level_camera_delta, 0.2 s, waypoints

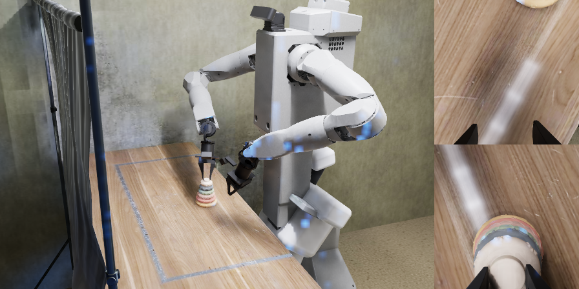R -45 793 1757, -3 90 -44, -100 -2 3, 26. L 64 775 1592, -33 90 29, 66 0 75, 39. Camera 915, 0 34 94, 100 0 0

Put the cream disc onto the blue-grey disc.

R499500500500501499514 L499501500500500500501
